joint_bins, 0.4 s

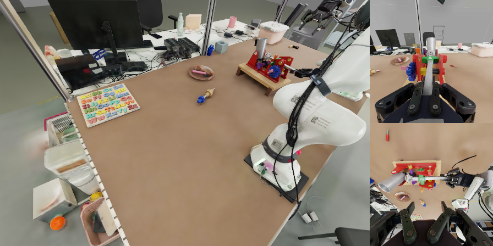R joints 48 -28 -3 -138 22 135 129, 321 -117 382, 6 50 -86, -99 11 -1, 78. L joints -91 28 2 -115 83 110 -140, 248 -75 173, 94 -11 -32, -11 -99 1, 23. Camera 4 1086 669, 47 -45 -76, -62 -78 7

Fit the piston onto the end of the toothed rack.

128 128 128 128 128 128 128 226 126 127 126 127 126 126 128 1
